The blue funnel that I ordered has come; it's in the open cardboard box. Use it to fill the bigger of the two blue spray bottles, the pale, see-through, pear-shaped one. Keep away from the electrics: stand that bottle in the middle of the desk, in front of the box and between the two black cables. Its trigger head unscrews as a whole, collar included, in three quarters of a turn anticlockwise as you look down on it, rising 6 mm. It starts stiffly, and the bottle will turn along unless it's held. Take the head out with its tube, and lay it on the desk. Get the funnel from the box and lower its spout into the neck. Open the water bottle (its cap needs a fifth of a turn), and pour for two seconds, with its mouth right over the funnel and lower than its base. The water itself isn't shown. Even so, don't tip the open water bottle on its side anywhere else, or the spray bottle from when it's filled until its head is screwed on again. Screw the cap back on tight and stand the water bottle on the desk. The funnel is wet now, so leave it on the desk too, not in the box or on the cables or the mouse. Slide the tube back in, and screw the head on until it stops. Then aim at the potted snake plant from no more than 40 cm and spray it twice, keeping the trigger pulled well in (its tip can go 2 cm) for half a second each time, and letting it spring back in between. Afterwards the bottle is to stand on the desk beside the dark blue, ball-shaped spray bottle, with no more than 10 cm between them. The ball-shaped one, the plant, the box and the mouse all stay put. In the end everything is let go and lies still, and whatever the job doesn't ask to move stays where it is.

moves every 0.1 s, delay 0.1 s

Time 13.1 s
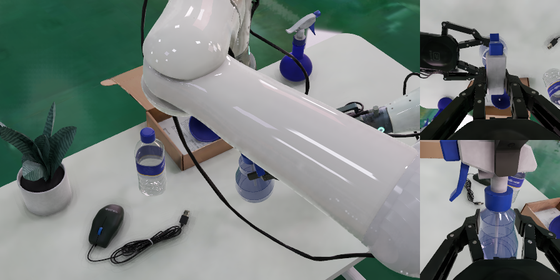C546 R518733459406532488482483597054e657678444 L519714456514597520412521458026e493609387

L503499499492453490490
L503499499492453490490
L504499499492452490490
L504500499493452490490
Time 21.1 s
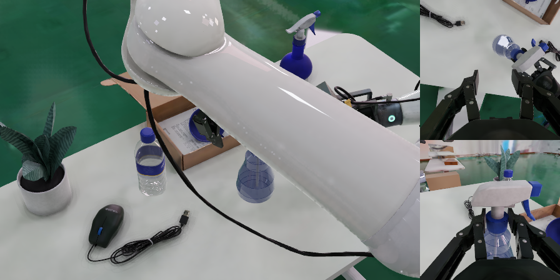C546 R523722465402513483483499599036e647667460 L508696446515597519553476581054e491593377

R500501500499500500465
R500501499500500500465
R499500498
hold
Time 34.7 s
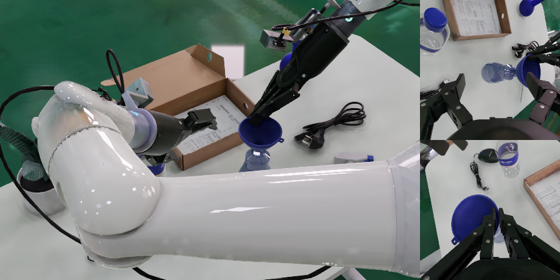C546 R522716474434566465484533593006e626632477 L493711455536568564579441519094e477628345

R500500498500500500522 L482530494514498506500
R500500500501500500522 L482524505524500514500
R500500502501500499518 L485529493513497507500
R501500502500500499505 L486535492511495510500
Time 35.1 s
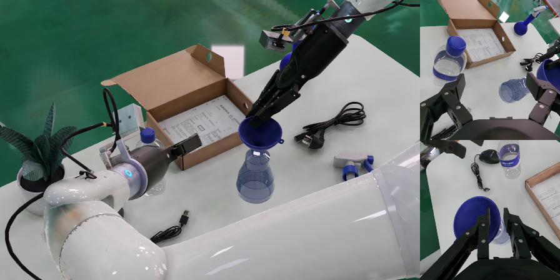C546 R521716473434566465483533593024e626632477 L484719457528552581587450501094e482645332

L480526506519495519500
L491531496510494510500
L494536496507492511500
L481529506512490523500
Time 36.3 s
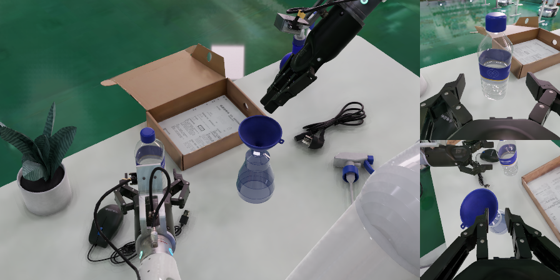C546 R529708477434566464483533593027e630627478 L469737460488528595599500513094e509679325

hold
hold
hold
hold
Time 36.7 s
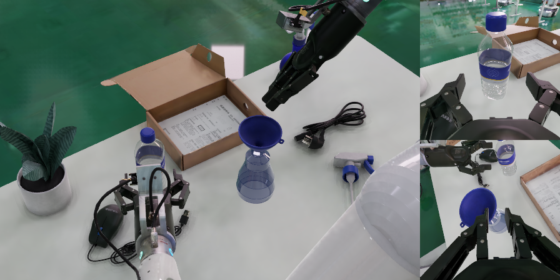C546 R530708478434566464483533593027e630627478 L469738460488528595599500513094e509679326

L499503509500500500496
L498506518
L499504527
L499503531
L498502528
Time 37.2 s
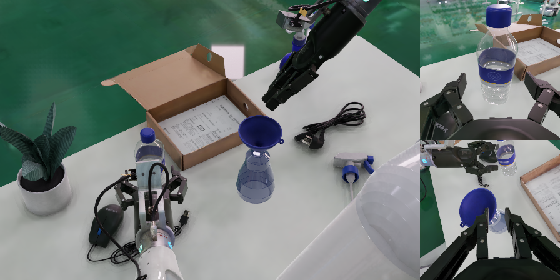C546 R530708478434566464483533593027e630626478 L467742467487529595599500513091e509680334

L499500526
L500498516
L502497508
L501499502500501501460
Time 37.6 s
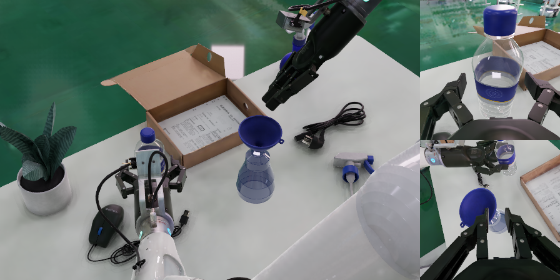C546 R530708478434566464483533593027e630626478 L467742473488528595599500513091e508681342

L500500500500501501460
L500499501500501500460
L499499501500500500460
L499499501500500501460
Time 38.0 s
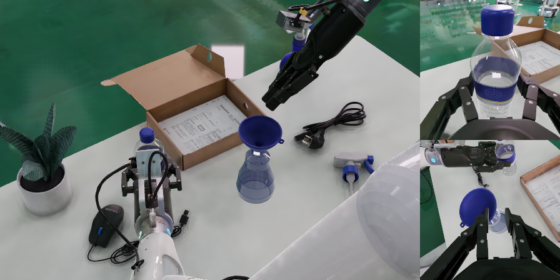C546 R530708478434566464483533593027e630626478 L467742474488528595599500512064e508680343

L500499501500500501460
hold
hold
L500489500
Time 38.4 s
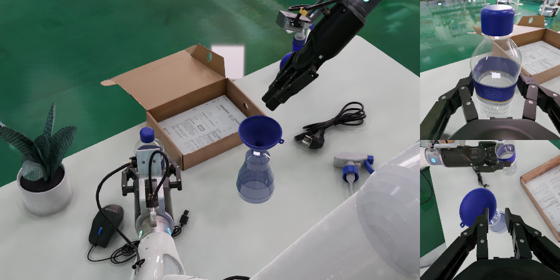C546 R530708478434566464483533593027e630626478 L467742474488528595599500512064e508680342

L500478500
L498466498
L497461496
L514463493502504504490
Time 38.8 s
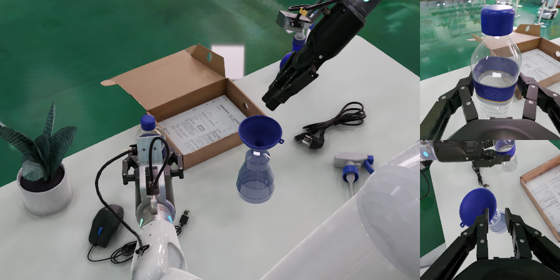C546 R530708478434566464483533593027e630626478 L469732475489528595599499512064e506678334

L530469489505508507490
L546481483504512504490
L553486480503514502490
L549489473500516500490
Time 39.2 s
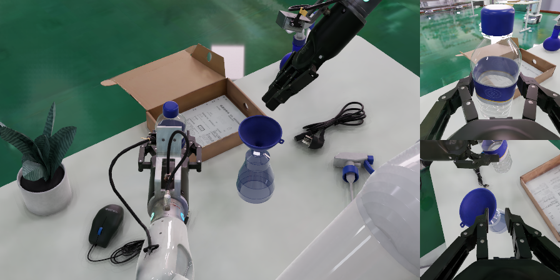C546 R530708478434566464483533593027e630626478 L483720470500522598600505499064e504675324

L547490468498518497490
L543490465495519497490
L540489465493519496490
L539487465491520496490
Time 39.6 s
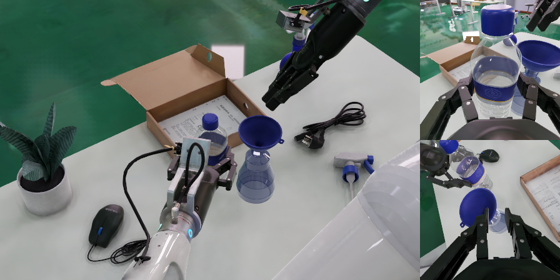C546 R530708478434566464483533593027e630626478 L504717457526526593596497473064e498667318

L539487466490520497490
R507496491505494497531 L541490472490520499490
R513492483509488494531 L544494477490520500490
R518483478514481491521 L547503491494518502490
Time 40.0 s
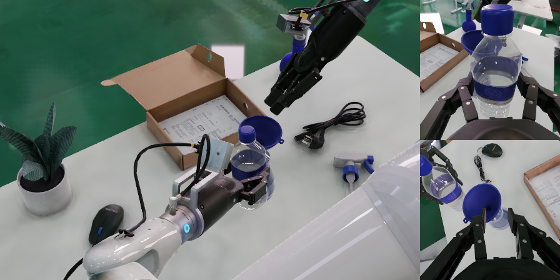C546 R533707474441571463477529593052e629621478 L526716441556539573582483446064e489656322

R523481473517477489506 L548511505498516504490
R522478469518474489500 L550520514500513505490
R523479471518474488500 L549522519502511505490
R523480470518474488500 L540520519503507504490
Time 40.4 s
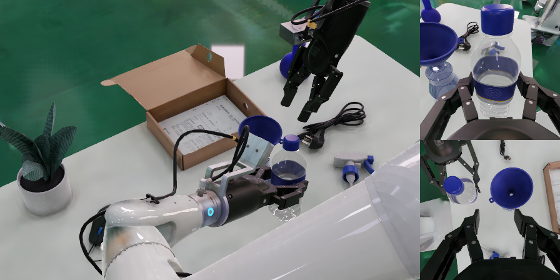C546 R542701464464586465453516587057e624607477 L543724443565545561573486433064e488657332

R523480469518473488500 L534516516503506504490
R519483475515477490500 L519508509502503502490
R515487479512482492500 L507500503
R509494490507490496500 L499498502
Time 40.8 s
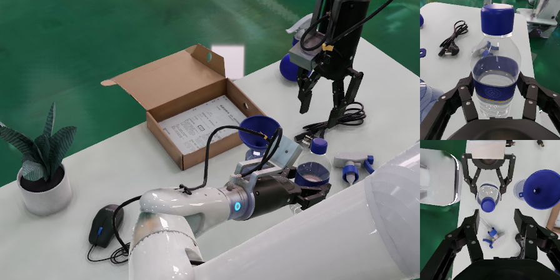C546 R551694452488597477428508569057e613591470 L554730447567546558568491428064e490662338

R502498497503496499500e496489493 L499498502
Re499494497 L499498502
R498498499 L500498502
L500497501
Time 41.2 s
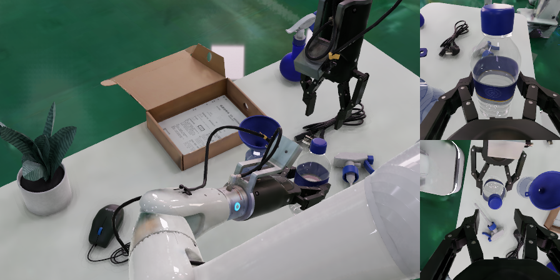C546 R553693451492598481425507565057e610587467 L553730447567546558569492428064e490662338

L500497501
L499498501
L499498502
L499498502
L499498502
L499498502
L500498501
L500497501
L500497502
L499498502
L499498502
L500498502
L500497501
L500497501
L500498502
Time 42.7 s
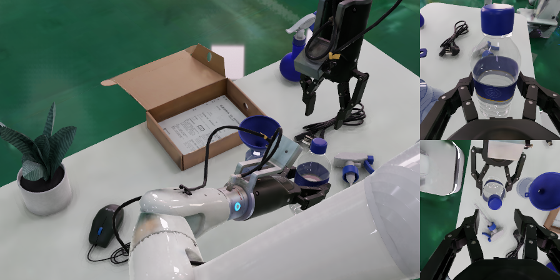C546 R553693450492598481424507565057e610587467 L554730447567546558569492428064e490662338

L499498502
L499498502
R500509499500496501493 L499498502
R500517498500492502493 L499498502
R501526497500491502494 L499498502
R500529496501490502500 L500498502
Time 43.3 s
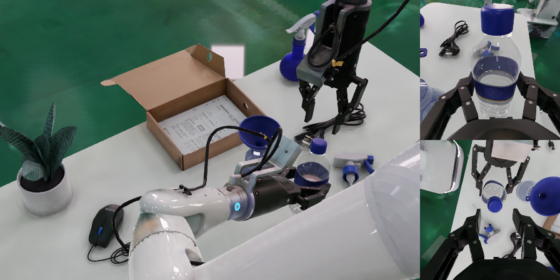C546 R552697450491598481419505559052e610589468 L553730447567546558569491428064e490662338

R500528495500494501500 L500497501
R500526495 L500497501
R501515498 L499498502
R501506499 L499498502
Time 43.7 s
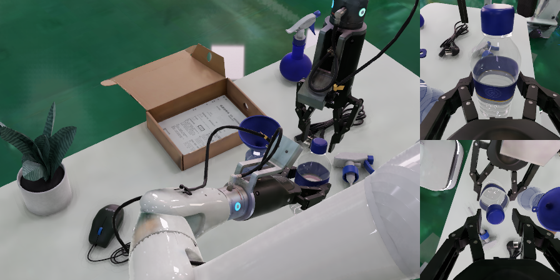C546 R552707448491598480415503553050e610595470 L554730447567546558569492428064e490662338

R500502501501500499460 L500498502
R501501501501500499460 L500497501
R501501500500500500461 L500497501
R501501501500500500471 L500497501
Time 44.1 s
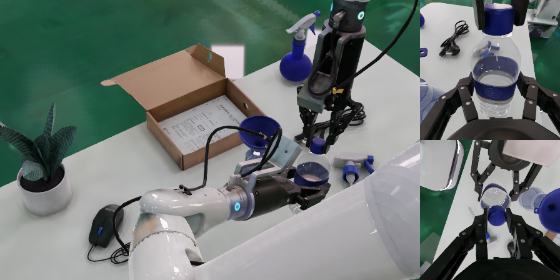C546 R552708448491598480415503553030e610595470 L553730447567546558569492428064e490662338

R501501501500500500471 L500497502
R501501501500500500471 L500498502
L500498501
L500498501
R501501501501490501490 L500498501
R501501501502480503490 L500498501
R501501501503466506490 L500498501
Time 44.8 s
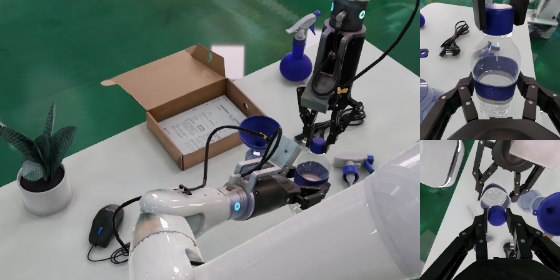C546 R552708448491598480408500540030e610596471 L553729447567546559569492428064e490662338

R501502501504455509490
R501502501504453509490
R501502501504452509490
R500501501504454509490
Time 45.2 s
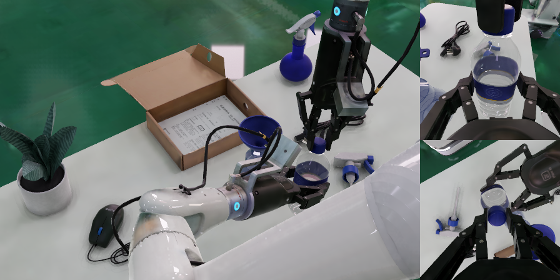C546 R552708448492598481406486468030e610599472 L553730447567546559569492428064e490662338

R500500501504457509490
R499499501503464507490
R499498501502472506490
R499495501501486503490
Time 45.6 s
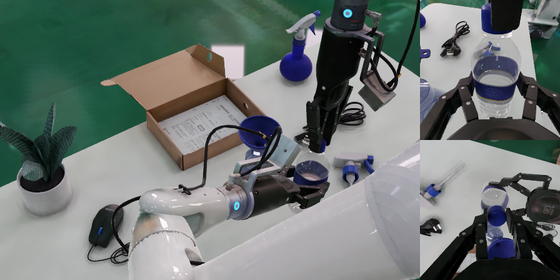C546 R552707448492598481436481426030e610601473 L553729447567546559569492428064e490662338

R499491502e501486497
R499481504e502477494
R498471506
R513476516 L498501500
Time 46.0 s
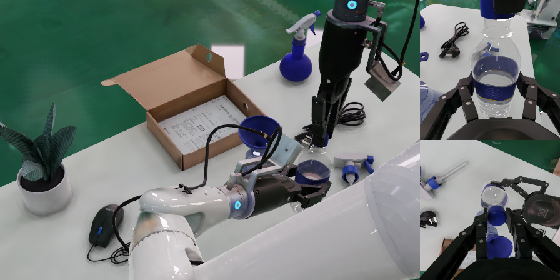C546 R553702449492598480442480421030e612597472 L554729447567545559568492428064e490662338

R531486525 L498501500
R539490531 L498489499495496493490
R539490531e535489503 L497477499491493486490
R533492526e530487500 L492465503487489479490
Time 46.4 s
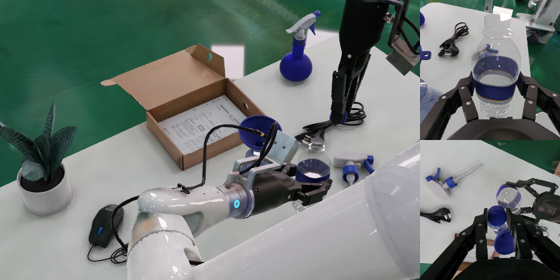C546 R565696458493598481443480420030e621594473 L554726447569543559570483431064e489661338

R522490520 L488459506483486473490
R511494510 L484464512480485471490
R505498504 L483471516479485470490
Re501488495 L490478515477487472490
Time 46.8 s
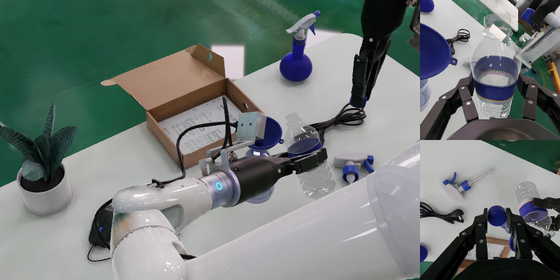C546 R572694465492598481442480421030e629590473 L548710451571531564564433461064e487658340

Re500486494 L499482511475490472490
R496497501 L502486509475492472490
R497499500 L502486509475492472490
L503486508475493471490
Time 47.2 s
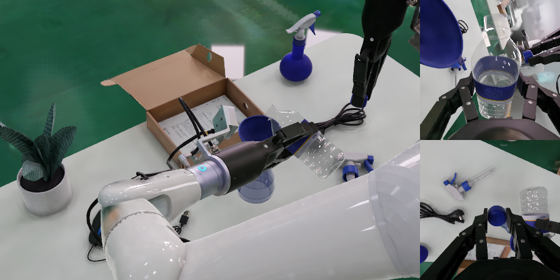C546 R573694465492598481442480421030e629587472 L547705454573526563536407497064e487657345

Re499491495 L502484509477493470490
Re499489495 L502484509482495474490
R498497501 L502485507485496479490
R499498500 L502490505492498489490
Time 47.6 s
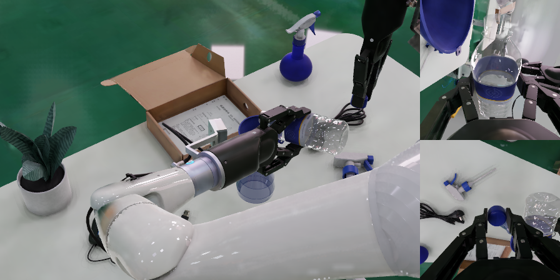C546 R573694465492598481441480422030e629585471 L547700457576517563497405530064e488658353

L501496502
hold
hold
hold
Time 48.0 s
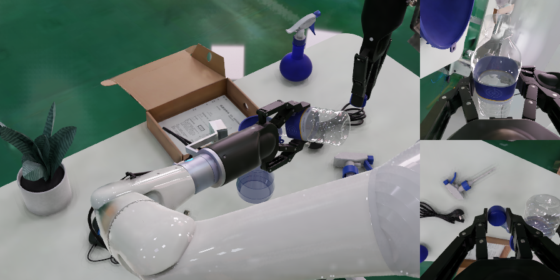C546 R573694465492598481442480421030e629585470 L548698458576515563491406534064e489658354

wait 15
L501505497507502508490
L501510495513504516490
L500514493518505524490
L498515493523506529490
Re499492496 L494514493524506530490
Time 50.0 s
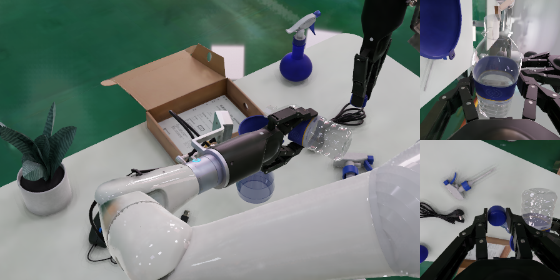C546 R573694465492598481442480421030e629585470 L549702456576521562519402510064e488658350

Re499491495 L493513493524506529490
R496498501 L494513492526507529490
R497499501 L496517491526508528490
L504524486523511528490
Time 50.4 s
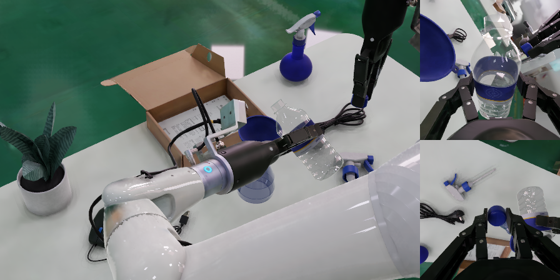C546 R573694465492598481441480421030e628583469 L548706453572528564557424469064e487657342

L512528482521513529490
R488503492 L512535486519514530490
R477506484 L508542492518514530490
R466509473 L504538498514511524490
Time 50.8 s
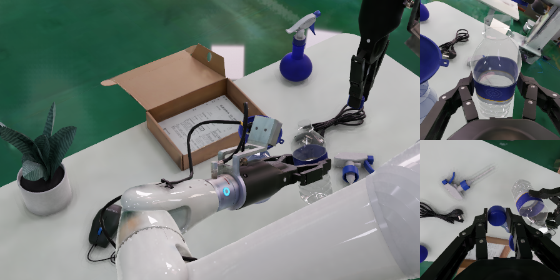C546 R570694463492598481441480422030e625583469 L552719447570539560571468438064e488659338

R459511467 L504532501511509518490
R464511469 L501518502506504509490
R471509474 L501505501
R485505486
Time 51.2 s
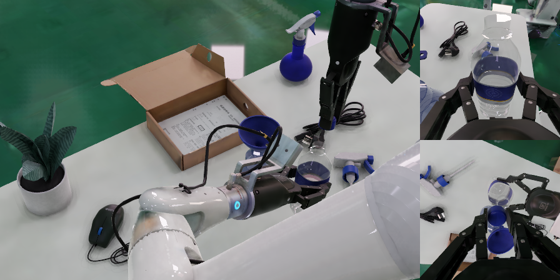C546 R555698452492598481441480422030e614582466 L554729447567546558568491427064e490662339

R495502494 L498500501
L497501501
L497501501
L498500501
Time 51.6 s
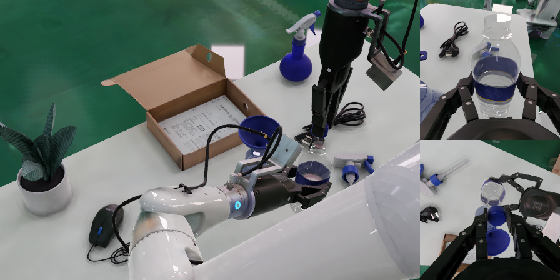C546 R553698450492598481442480421030e610583465 L554729447567545558568491428064e490662338

hold
hold
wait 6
R499510499
R498519497
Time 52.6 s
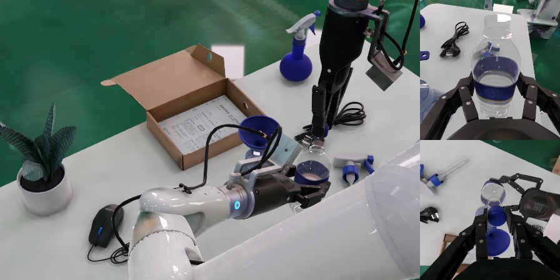C546 R552699450492598481442480421030e610583465 L553729447567546559569492428064e490662338

R500518496
R500512497
R498509498e501510506
R498508498e501512506
